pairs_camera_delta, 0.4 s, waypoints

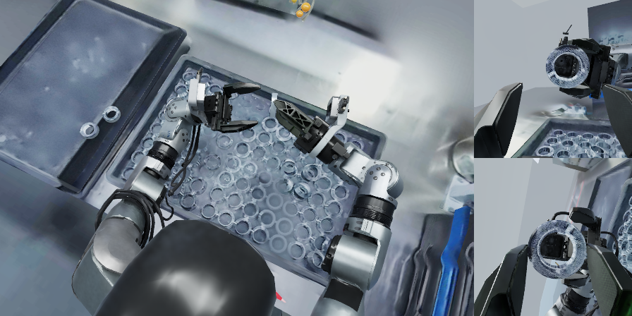R 74 -89 542, -76 -64 13, 6 12 99, 42. L 32 -99 566, 89 -2 -46, -10 97 -23, 66. Camera 710, 0 -33 -94

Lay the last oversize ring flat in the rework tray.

R: position x=+0 y=-3 z=+2 rotation rx=-0.8 ry=-1.2 rz=-0.7 grip=-17 | L: position x=+0 y=-1 z=+0 rotation rx=-0.1 ry=+0.1 rz=-0.2 grip=+1
